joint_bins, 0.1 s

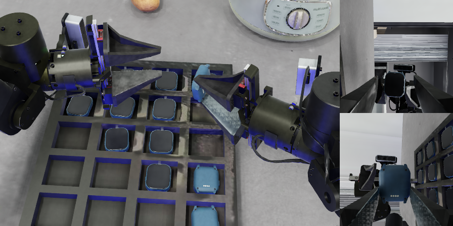R joints 27 101 39 53 -37 76, 352 -10 159, 43 89 -14, 4 -17 -98, 38. L joints -9 115 46 72 63 -91, 388 70 159, 28 -96 2, 0 2 100, 49. Camera -34 -38 625, 58 11 -80, 19 -98 0

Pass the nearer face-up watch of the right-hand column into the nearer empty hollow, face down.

130 121 144 78 136 103 78 134 128 127 130 130 127 143
